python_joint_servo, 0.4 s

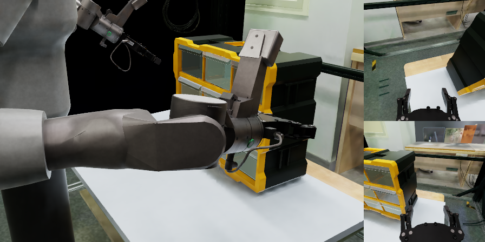R joints -41 12 32 -122 18 10 34, 363 -340 237, 93 25 -26, 26 -97 0, 70. L joints 7 19 -20 -116 4 55 -43, 469 329 219, 77 -24 -59, -28 -96 3, 70. Camera -113 -732 478, 51 78 -37, 84 -55 0
right.servo_j([-0.721, 0.216, 0.561, -2.138, 0.322, 0.167, 0.591])
right.gripper.move(0.070)
left.servo_j([0.128, 0.326, -0.344, -2.030, 0.063, 0.958, -0.751])
left.gripper.move(0.070)

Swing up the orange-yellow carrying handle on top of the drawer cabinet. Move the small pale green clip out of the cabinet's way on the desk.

right.servo_j([-0.700, 0.389, 0.618, -2.253, 0.345, 0.385, 0.673])
right.gripper.move(0.040)
